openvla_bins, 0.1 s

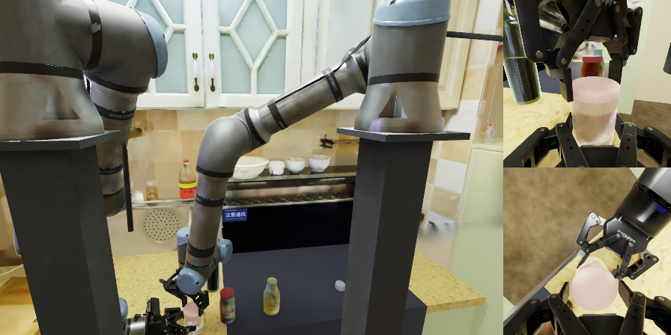R -219 532 911, 1 97 23, -85 -11 51, 80. L -223 581 922, 89 12 43, 40 21 -89, 65. Camera 815, 0 -97 -23

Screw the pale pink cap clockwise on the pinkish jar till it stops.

128 128 128 128 128 128 194 128 128 128 128 128 128 74
